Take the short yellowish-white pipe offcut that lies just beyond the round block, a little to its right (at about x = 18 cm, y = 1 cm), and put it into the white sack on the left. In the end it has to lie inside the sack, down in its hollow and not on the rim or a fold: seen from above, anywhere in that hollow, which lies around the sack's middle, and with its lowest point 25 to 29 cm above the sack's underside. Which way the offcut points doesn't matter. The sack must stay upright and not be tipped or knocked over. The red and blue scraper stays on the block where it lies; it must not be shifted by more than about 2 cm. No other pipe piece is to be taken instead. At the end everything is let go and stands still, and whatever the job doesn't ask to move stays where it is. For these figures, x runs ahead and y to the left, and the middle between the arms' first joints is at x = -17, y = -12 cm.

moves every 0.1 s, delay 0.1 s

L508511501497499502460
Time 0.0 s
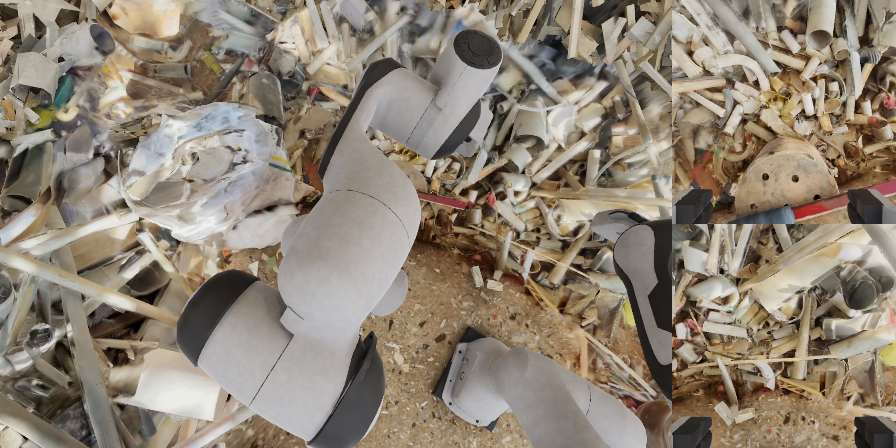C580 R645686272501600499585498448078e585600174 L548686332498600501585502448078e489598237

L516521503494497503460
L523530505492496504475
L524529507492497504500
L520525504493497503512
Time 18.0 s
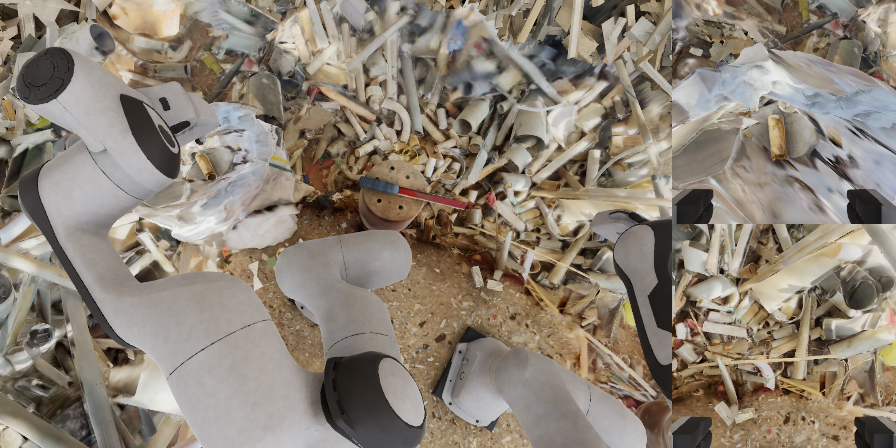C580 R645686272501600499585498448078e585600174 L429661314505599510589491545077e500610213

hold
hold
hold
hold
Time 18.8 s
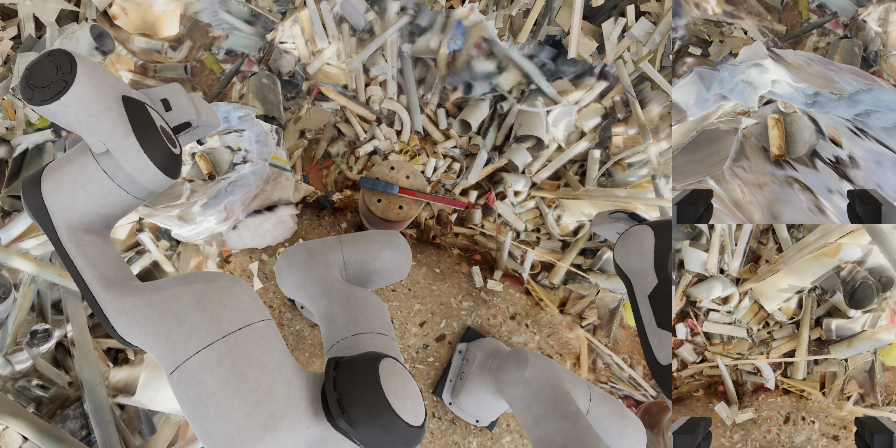C580 R645686272501600499585498448078e585600174 L429662314505599510589491545077e500610213

hold
hold
hold
hold
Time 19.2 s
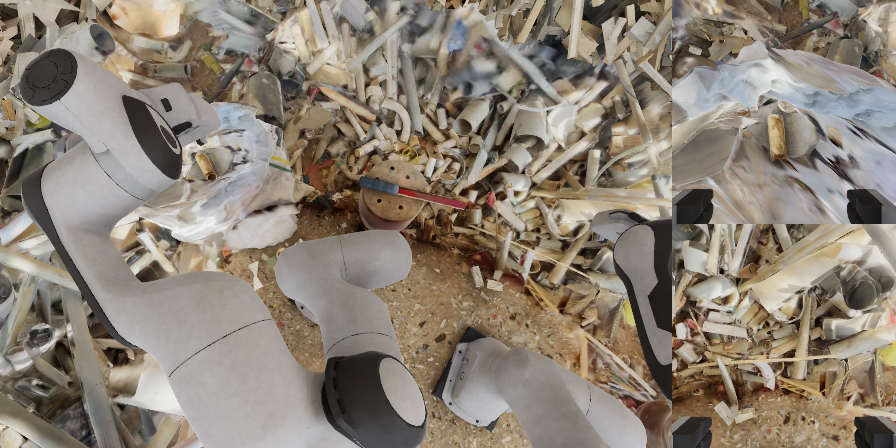C580 R645686272501600499585498448078e585600174 L429662314505599510589491545077e500609213

hold
hold
hold
hold
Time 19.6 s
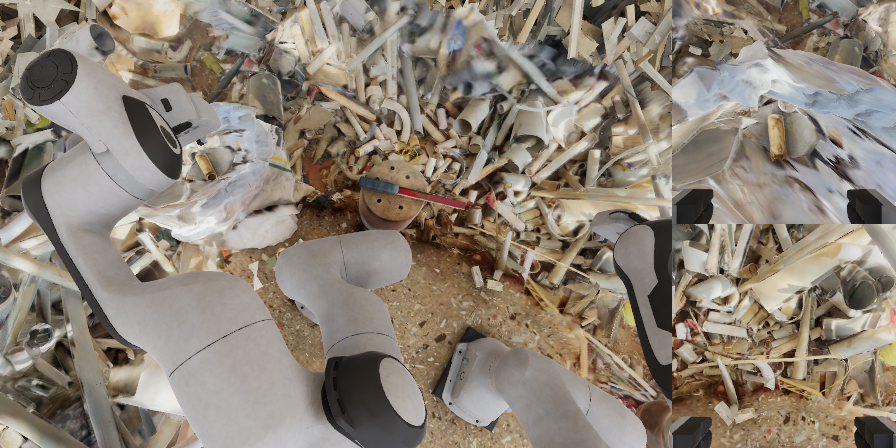C580 R645686272501600499585498448078e585600174 L429662314505599510589491545077e500609213

done
